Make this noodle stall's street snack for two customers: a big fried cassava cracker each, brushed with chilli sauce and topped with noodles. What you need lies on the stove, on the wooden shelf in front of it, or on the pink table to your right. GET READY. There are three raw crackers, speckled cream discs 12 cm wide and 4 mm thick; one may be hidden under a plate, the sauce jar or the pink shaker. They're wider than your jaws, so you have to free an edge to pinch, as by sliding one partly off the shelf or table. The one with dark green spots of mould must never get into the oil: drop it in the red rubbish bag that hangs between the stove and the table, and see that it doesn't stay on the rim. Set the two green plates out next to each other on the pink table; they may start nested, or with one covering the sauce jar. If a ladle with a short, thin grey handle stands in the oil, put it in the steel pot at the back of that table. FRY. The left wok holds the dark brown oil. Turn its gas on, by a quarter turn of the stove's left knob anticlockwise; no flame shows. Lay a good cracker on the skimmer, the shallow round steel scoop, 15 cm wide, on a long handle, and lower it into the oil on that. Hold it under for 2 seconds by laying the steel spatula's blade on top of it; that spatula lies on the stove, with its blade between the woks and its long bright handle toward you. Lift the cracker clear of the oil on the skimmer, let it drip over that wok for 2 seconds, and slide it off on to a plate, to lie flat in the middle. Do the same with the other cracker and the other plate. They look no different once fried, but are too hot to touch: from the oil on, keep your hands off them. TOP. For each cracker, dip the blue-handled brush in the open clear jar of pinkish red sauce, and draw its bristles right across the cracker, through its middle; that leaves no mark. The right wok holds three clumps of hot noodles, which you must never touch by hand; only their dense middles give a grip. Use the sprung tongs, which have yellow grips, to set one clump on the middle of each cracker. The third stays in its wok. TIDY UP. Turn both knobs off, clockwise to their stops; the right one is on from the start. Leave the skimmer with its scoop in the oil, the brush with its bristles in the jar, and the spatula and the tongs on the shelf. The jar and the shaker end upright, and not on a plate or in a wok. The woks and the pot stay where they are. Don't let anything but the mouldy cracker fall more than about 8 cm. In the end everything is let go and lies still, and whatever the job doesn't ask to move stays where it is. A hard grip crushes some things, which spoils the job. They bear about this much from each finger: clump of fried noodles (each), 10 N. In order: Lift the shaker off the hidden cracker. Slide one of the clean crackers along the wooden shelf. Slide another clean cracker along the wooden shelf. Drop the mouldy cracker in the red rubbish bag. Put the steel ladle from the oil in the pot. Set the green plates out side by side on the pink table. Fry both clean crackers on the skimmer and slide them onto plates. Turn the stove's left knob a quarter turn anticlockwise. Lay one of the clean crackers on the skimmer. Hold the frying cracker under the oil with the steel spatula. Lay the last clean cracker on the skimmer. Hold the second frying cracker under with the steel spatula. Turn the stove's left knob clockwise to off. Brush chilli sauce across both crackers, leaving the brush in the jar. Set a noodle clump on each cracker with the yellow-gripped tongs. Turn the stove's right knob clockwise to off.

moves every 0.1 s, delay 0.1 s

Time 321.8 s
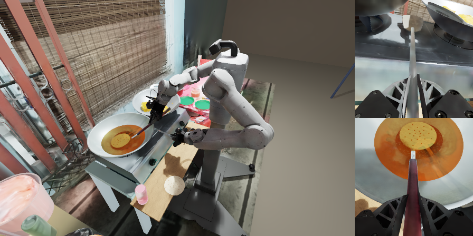C539 R457671443456587480461501592020e525623524 L488697445434549556552477582013e587621372

L501496485501506499490
L502497484501505499490
L502497485501505499490
L502497485501506498490
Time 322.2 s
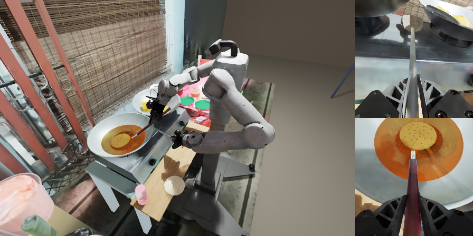C539 R457671443456587480461501592020e525623524 L489696440439549563558474577013e585616368

L500498488500504499490
L502499488500504500490e500496498
L506499488502506500490
L505500485501506500490
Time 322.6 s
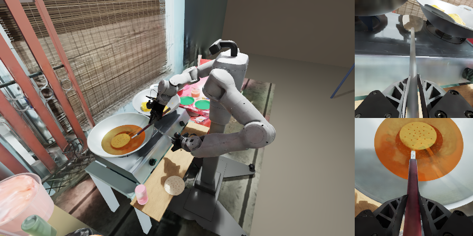C539 R457671443456587480461501592020e525623524 L490695436445549568563472572013e583613366

L506500486501506500490
L506499486501506500490e501499500
L506500486501506500490e503501502
L502500490
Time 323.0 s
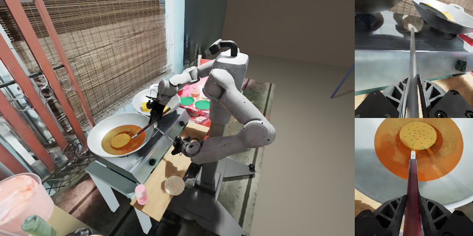C539 R457671443456587480461501592020e525623524 L494695430452547574570470565013e582612365

L503500492501503501490
L507499492501506502490
L509501489501507502490
L510501489501507501490e502504502
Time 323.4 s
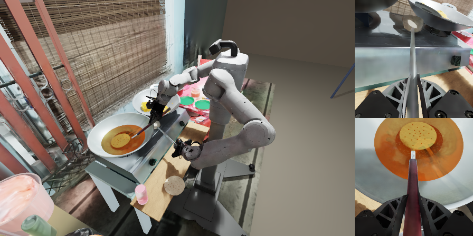C539 R457671443456587480461501592020e525623524 L496696427456545578575470560013e582612365

L510502488501507501490e503506504
L504500492500504502490
L505500494500504502490
L510499495500507503490
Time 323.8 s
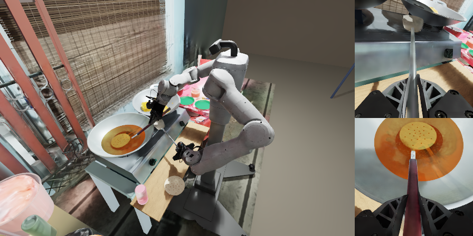C539 R457671443456587480461501592020e525623524 L501696423462544581580471553013e582613365

L513502493500508503490
L513501493500508502490e502505503
L511501495499506502490e504506505
L508500496499504503490
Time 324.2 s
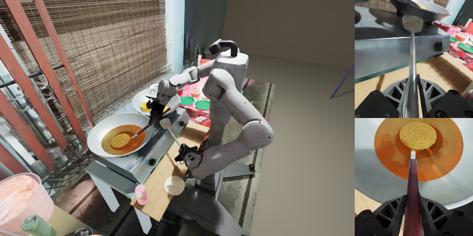C539 R457671443456587480461501592020e525623524 L506697421470543585586474543013e582613365

L511499497499506503490
L513500496498506502490
L512500497498505502490e508501505
L511499498498504502490e510503507
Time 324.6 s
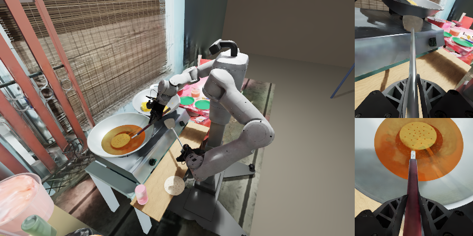C539 R457671443456587480461501592020e525623524 L511697420476545586590478537013e583612366

L507498499499503503490
L507498500499504503490
L505499500
L502492500e509502506
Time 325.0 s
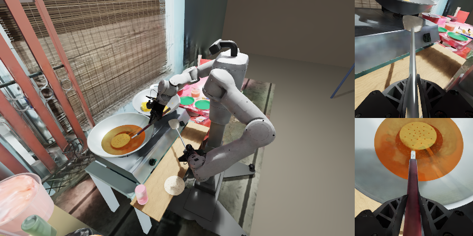C539 R457671443456587480461501592020e525623524 L515698419479546586593481533013e586613367

L501486500e512501508
L500484500500500501490
L502484500
L503484500500501501490
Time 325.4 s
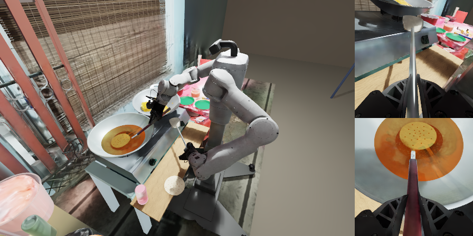C539 R457671443456587480461501592020e525623524 L516693419479546586593482532013e589612369

L502489501e511504510
L501495501e509508510
L496497501
L498498501
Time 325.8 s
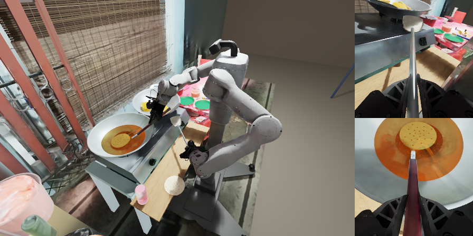C539 R457671443456587480461501592020e525623524 L517690419480546586593482532013e592612372

L499498501
L499498501
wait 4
L497501493499498498490e500500500
L491503474497491495490e503500503
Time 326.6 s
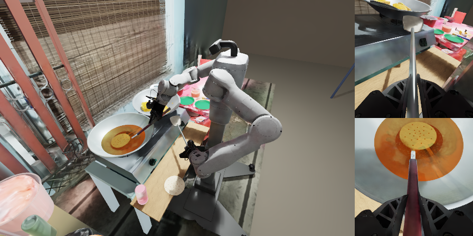C539 R457671443456587480461501592020e525623524 L516690419479546586593482532013e592612372

L485503447495481491490e508499506
L484500423496472487490e512499510
L489493405497466486490e514499512
L496482395500461487490e516499515
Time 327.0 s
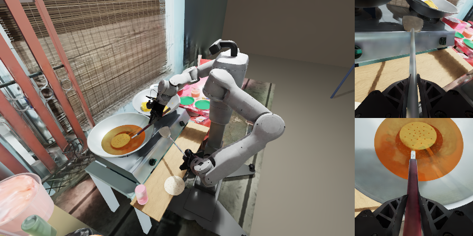C539 R457671443456587480461501592020e525623524 L511689396463554576576471558013e595612375

L506471393504458489490e517498516
L517462398507459492490e516498516
L525457409508462496490e515497516
L528456425508467500490e513497515
